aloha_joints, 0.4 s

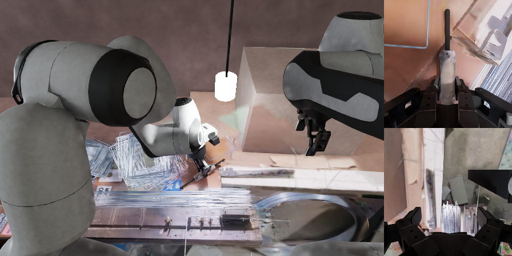R joints -1 -41 0 -153 -1 113 45, 335 -257 313, 3 -2 -100, -100 1 -3, 85. L joints -13 20 -12 -138 -22 156 6, 435 20 32, -9 -20 -98, -82 -55 19, 21. Camera -122 22 792, 73 4 -69, 3 -100 -3
[-0.220, 0.347, -0.215, -2.406, -0.378, 2.724, 0.104, 0.25, -0.014, -0.724, 0.007, -2.668, -0.014, 1.973, 0.793, 1.00]

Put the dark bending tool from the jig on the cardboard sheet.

[-0.218, 0.341, -0.222, -2.413, -0.387, 2.747, 0.122, 0.47, -0.014, -0.724, 0.007, -2.668, -0.014, 1.973, 0.793, 1.00]
